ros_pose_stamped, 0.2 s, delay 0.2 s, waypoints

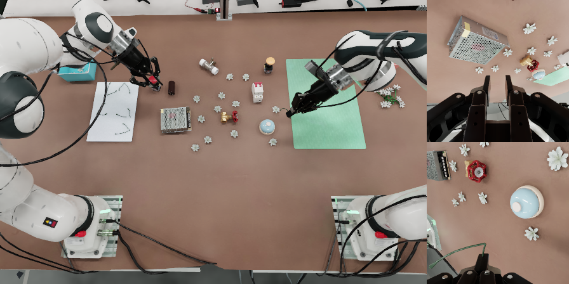R 351 -233 170, -32 67 -67, -1 -71 -70, 2. L 481 266 172, -35 -53 -77, 66 -72 20, 23. Camera -53 25 1032, 33 3 -94, 0 -100 -3
right_pose: {position: {x: 0.3512, y: -0.2328, z: 0.1701}, orientation: {x: -0.913, y: -0.058, z: 0.149, w: 0.376}}
right_gripper: {position: 0.0018}
left_pose: {position: {x: 0.4814, y: 0.2662, z: 0.1724}, orientation: {x: 0.888, y: 0.310, z: -0.269, w: 0.207}}
left_gripper: {position: 0.0227}

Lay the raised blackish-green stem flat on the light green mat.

right_pose: {position: {x: 0.3246, y: -0.3659, z: 0.1121}, orientation: {x: -0.976, y: -0.122, z: 0.093, w: 0.156}}
right_gripper: {position: 0.0000}
left_pose: {position: {x: 0.5386, y: 0.3868, z: 0.0995}, orientation: {x: 0.963, y: 0.245, z: -0.094, w: 0.063}}
left_gripper: {position: 0.0223}
